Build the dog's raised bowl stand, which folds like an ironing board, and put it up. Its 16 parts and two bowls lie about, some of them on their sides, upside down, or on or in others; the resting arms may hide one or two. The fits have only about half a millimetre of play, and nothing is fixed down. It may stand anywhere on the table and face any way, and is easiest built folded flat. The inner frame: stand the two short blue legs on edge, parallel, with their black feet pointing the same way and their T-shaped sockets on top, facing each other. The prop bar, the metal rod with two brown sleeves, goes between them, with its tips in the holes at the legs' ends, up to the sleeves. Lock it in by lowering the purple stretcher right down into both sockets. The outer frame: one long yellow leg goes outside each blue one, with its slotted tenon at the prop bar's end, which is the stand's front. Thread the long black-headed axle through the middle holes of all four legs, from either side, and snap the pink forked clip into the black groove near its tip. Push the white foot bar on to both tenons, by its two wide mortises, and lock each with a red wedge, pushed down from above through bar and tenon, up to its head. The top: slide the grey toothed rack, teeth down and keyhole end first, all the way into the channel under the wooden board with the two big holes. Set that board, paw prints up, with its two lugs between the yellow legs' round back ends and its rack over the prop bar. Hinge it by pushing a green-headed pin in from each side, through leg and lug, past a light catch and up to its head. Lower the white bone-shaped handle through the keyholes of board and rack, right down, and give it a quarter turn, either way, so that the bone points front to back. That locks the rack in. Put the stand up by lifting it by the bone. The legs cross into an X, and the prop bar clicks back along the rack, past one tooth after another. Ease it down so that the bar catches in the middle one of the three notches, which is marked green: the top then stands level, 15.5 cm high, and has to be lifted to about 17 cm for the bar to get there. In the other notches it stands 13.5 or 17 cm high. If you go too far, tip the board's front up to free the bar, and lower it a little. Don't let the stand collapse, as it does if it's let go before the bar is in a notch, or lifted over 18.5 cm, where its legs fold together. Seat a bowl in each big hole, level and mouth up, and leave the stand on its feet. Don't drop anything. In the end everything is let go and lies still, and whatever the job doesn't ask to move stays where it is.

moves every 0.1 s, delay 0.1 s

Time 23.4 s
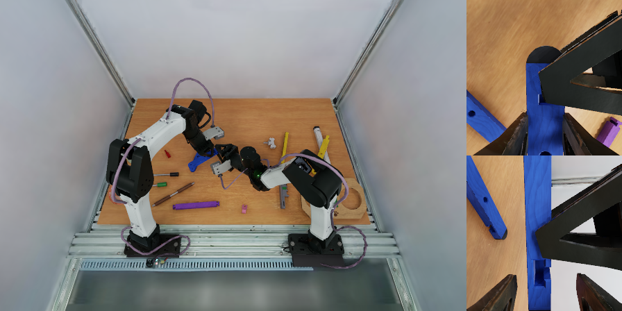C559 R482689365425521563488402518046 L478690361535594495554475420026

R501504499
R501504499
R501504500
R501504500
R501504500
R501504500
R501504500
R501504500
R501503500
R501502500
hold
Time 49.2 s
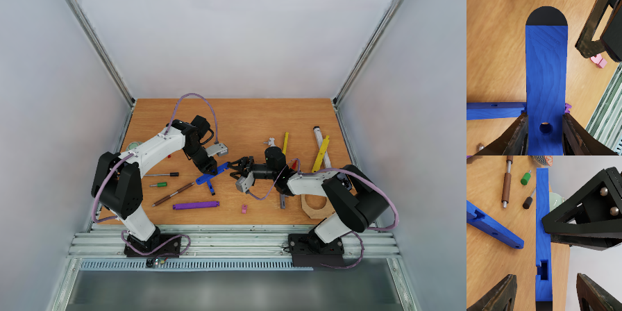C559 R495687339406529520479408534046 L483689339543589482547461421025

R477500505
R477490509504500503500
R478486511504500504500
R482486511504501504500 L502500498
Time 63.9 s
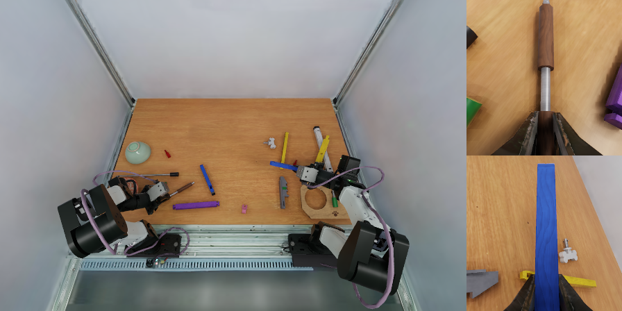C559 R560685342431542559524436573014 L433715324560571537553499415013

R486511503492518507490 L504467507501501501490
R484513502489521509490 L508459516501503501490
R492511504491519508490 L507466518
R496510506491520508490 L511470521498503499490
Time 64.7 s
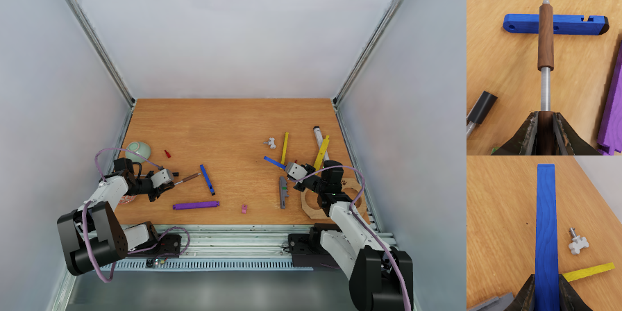C559 R552690343445546570550451571014 L442698333565570530541501409013

R496511505493521508490 L518475536499505501490
R497510505493521508490 L520478537499506502490
R498510506493522508490 L522481537500506502490
R498510506493522508490 L524483537500506503490
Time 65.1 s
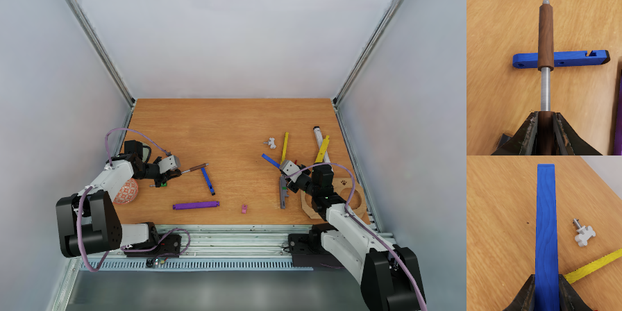C559 R549692344453549574563460566014 L450692343568570522532498405013

R498512505493522508490 L526488536501506503490
R499512505493523508490 L529492537502506503490
R499510505494523508490 L529495536502506503490
R499509505495523508490 L532500536504506503490
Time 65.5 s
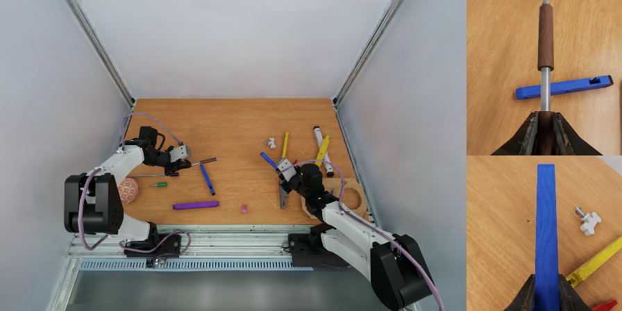C559 R546697345462554575574469559014 L461691350570570512522495403013

R499506507496523508490 L533502537505506503490
R499502509497522508490 L533504536506506503490
R498498510498523509490 L534506536506507503490
R495494512499523510490 L535507536507507502490
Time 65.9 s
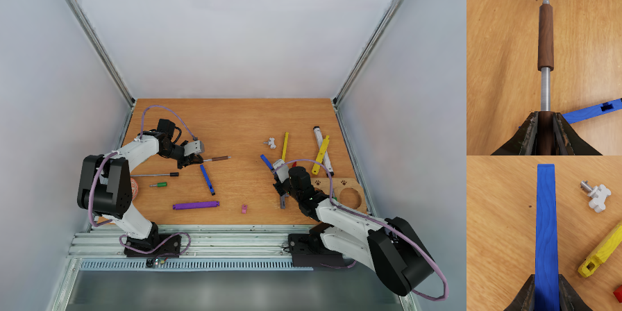C559 R545702344472560575583476550014 L471693355571571505513493401013

R494493512499522510490 L535507535507507502490
R495497510498522509490 L536510534507507502490
R496499509497522509490 L536512535507507502490
R496501506496522508490 L535514534508507501490
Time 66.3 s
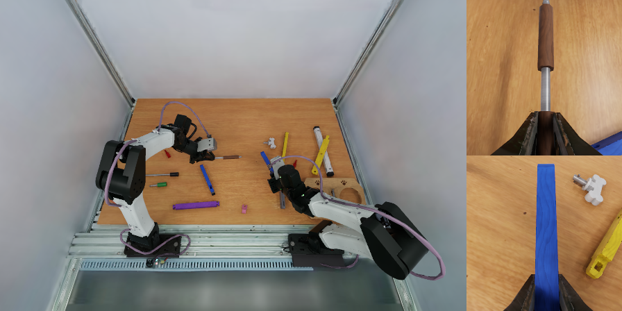C559 R542702347482563576592485535014 L484699362571571497502493400013

R496504504495522507490 L526523529507504501490
R496504504495522507490 L518530525507501501490
R497505503495521506490 L512532522507499501490
R497507502494523507490 L508521521508498501490
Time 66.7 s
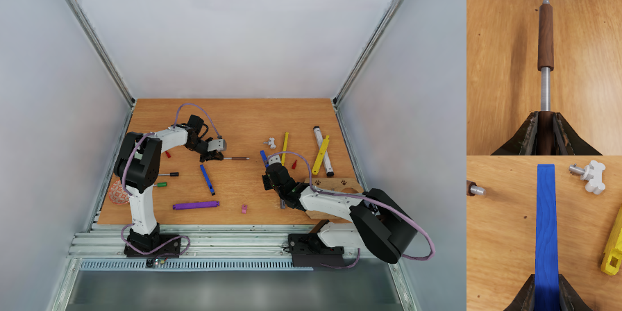C559 R538704348490567573598493520014 L491709365570571493498493400013

R496509501493525507490 L505509518508499501490
R491511500495521505490 L503501514507499501490
R490512499498515503490 L501499512506499501490
R492512498500510501490 L501500511505499501490
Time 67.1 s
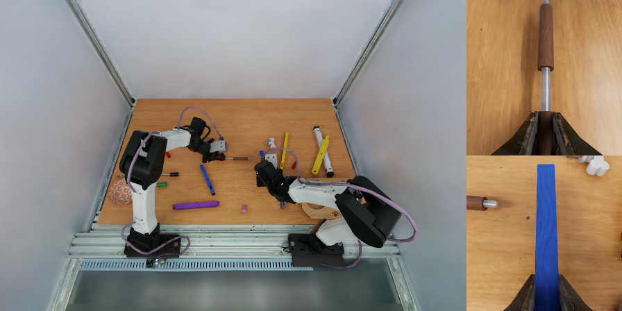C559 R533708349497572569600500505014 L492711367571570495498495400013

R494509499502507500490 L501500510505499501490
R493504502504506500490 L500500509504499501490
R492500504505505500490 L500500507503499501490
R492498504505504500490 L500500504
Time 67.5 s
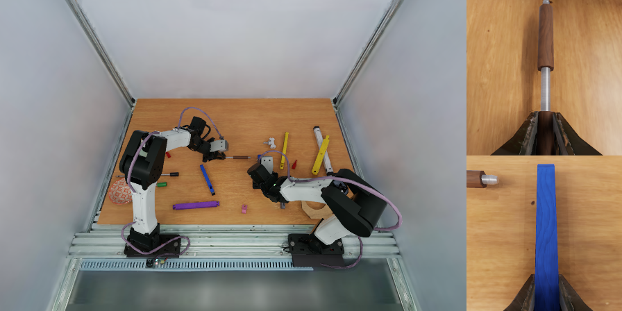C559 R531713347500575566600499502014 L492711369570571498498499400013

R492496505506504501490 L501500503
R492496505506504501490
R492497505506504500490
R494496505506503500490
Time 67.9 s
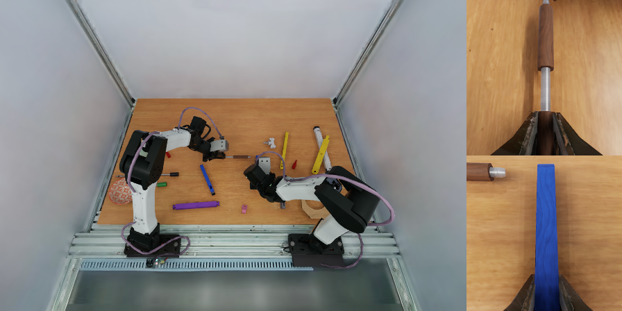C559 R529714348500575566600499501014 L492712369570572499499500400013

R497494505506503500490 L500498501
R499492504506503501490 L500498501
R500492504506503500490 L500498501
R500492504506503500490 L500498501
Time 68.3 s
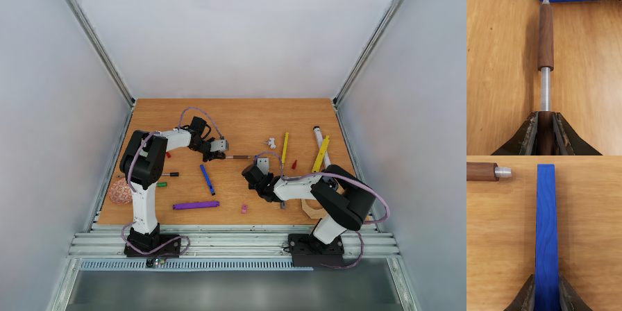C559 R528715348500575567600499501014 L492712369570572499499499400013

R500492503506503500490 L500498501
R500494503505503500490
R501495502503502500490
R501497501
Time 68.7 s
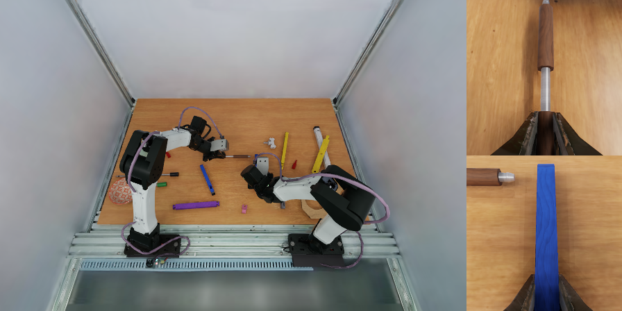C559 R528713349502572570600499498014 L492711370570571499499500400013

R501499500
hold
hold
hold
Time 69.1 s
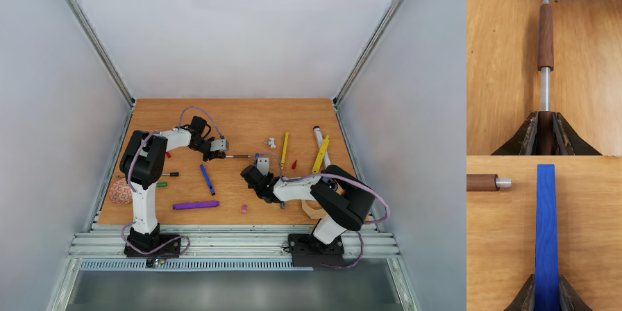C559 R529713349503571570600499497014 L492711370570571499499500400013

R496500499
R493501499
R490501499
R492502500
R494505499
R496507498498500498490
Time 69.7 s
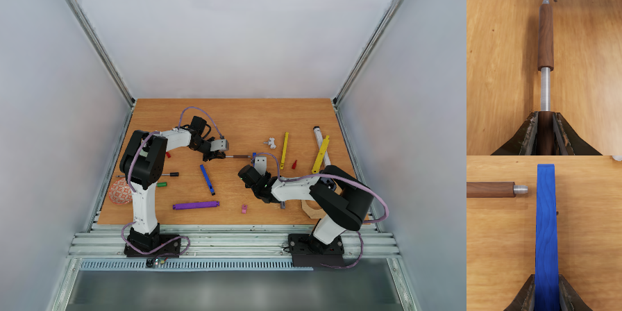C559 R525711349500570571600501498014 L492711370570572499499500400013

R495507498
R497507498498499498490
R500506498498500497490
R503506498498500497490
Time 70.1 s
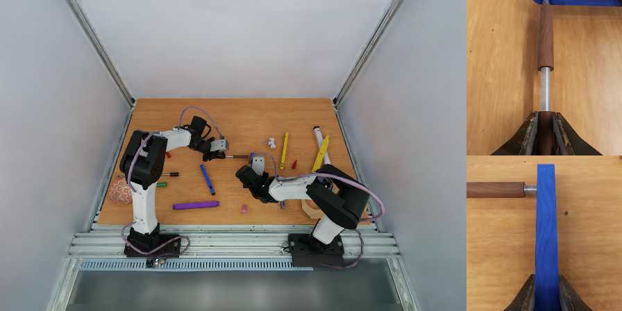C559 R523712350500570571600502499014 L492711370570572499499500400013

R503506498498500497490
R503506498498500497490
R503506498498500497490
R503505498498500497490
R502504498
R502502499
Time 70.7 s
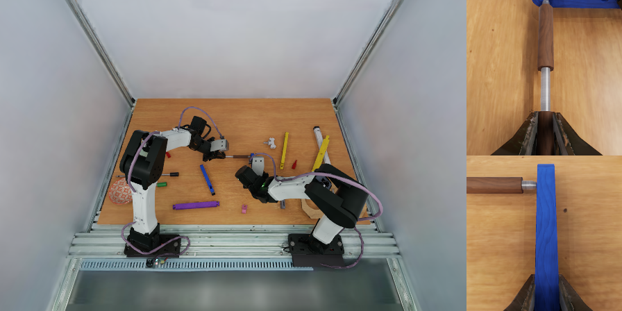C559 R523713349501571570600500499014 L492711370570572499499500400013

hold
hold
hold
hold
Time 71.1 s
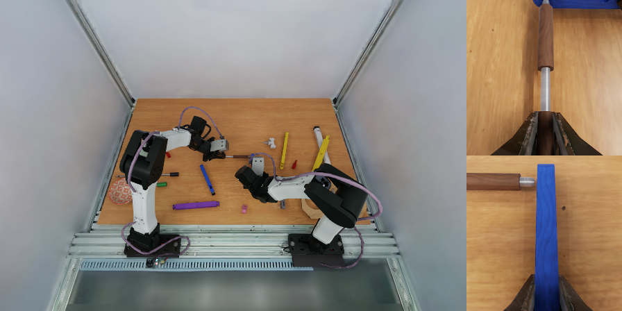C559 R524713349502571570600499499014 L492711370570572499499500400013

R499500500
R498500499
R497500499
R496500499
R496500500
R496500500
R496500500
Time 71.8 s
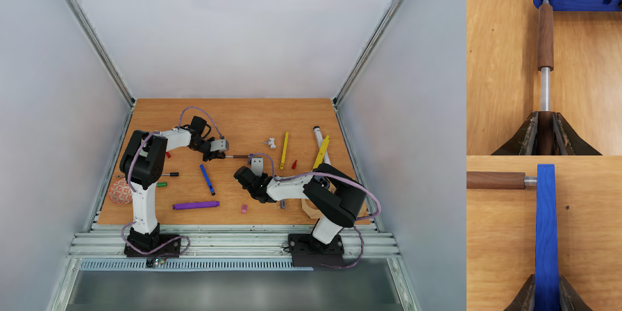C559 R522713349502571570600499499014 L492711370570572499499500400013

R496500499
R494500499
R492500500
R491500500
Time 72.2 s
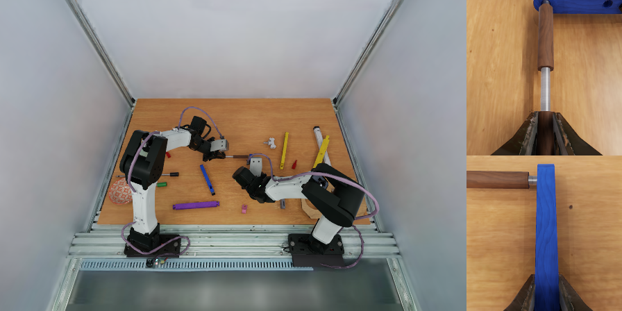C559 R521713349502571570600498499014 L492711370570572499499500400013

R490500500
R494500500
R499500501
hold
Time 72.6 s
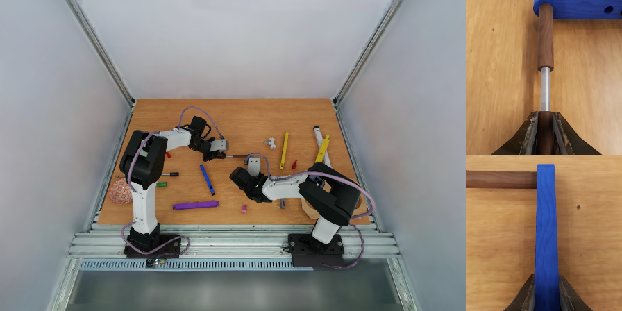C559 R520713349503571570600498499014 L492711370570572499499500400013

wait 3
R500500501500500504490
R499500500500500507490
R498500499500500509490
R498499499500499512490
R498499499499499513490
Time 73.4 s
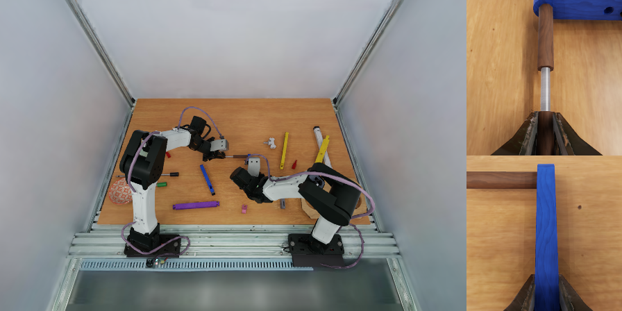C559 R519714349500570571600501498014 L492711370570572499499500400013

R498498499499499514490
R498498499499499511490
R498499499499499508490
R498498499499499506490
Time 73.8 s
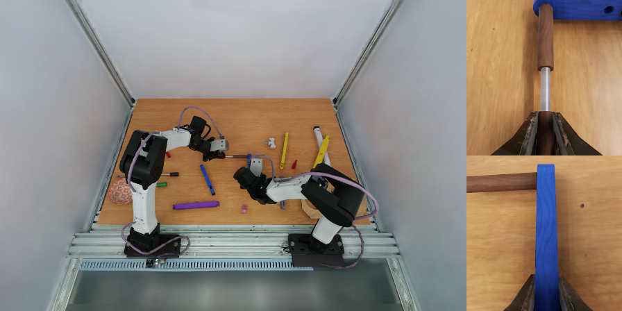C559 R519714349495570571600508498014 L492711370570572499499500400013

R499498498499499505490
R499499498499499505490
R499499498499499504490
R499499498
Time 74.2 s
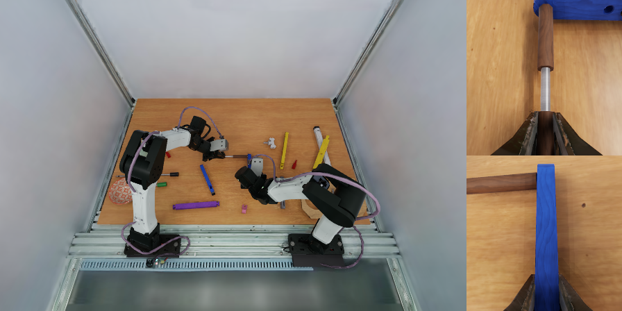C559 R519714349492571570599512499014 L492711370570572499499500400013

hold
hold
hold
hold
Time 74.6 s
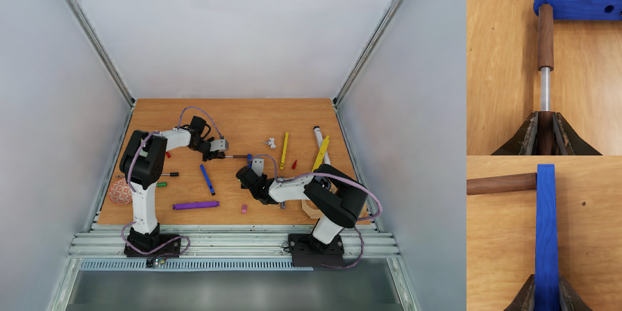C559 R519713349492571570599513499014 L492711370570572499499499400013

hold
L501500500500500500525
L501500500500500500525
L501500500501500500522
R501499502 L499501501
R502498502 L498502502
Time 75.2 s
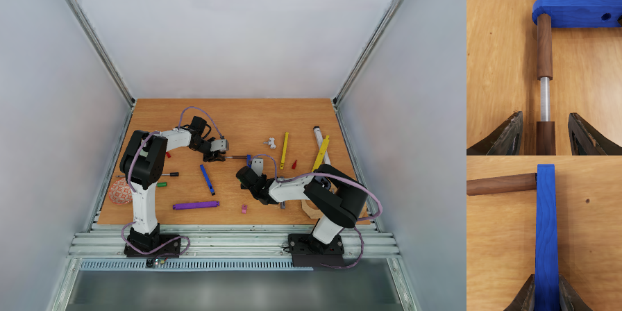C559 R519714348490571569599514499014 L493711369571570498498499400037

R502498502 L497502501
R502498502 L497502501
R502498502 L497492500
R502499502 L497481500
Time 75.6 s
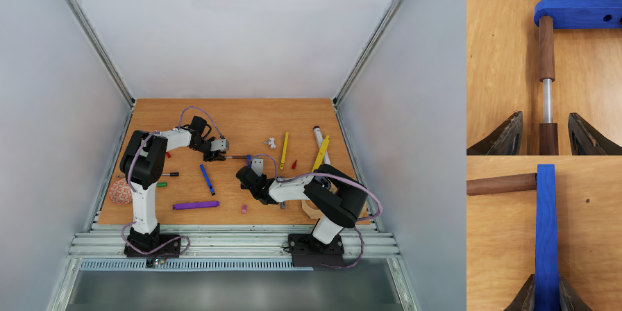C559 R519714348490571569599514499014 L493711370571570499498500400037

R502499501 L492472496499497502505
R501499501 L488463493499496503505
R501499501 L488464494498489504505
L488473492494483506500
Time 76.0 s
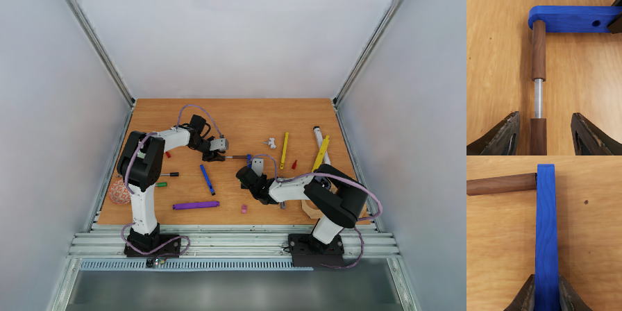C559 R519714349491571570599513499014 L492704368571571499499499400042

L487488490490477507500
L485500489487474509500
L487503491487472509500
L488499494489472509500
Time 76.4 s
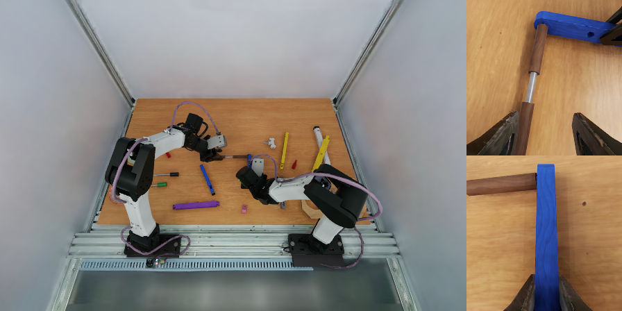C559 R519713349492571570599513499014 L489701365567574505516491402043

L488496497490471508500
L487495498491471508500
L486497497491470508500
L485499496490470509500
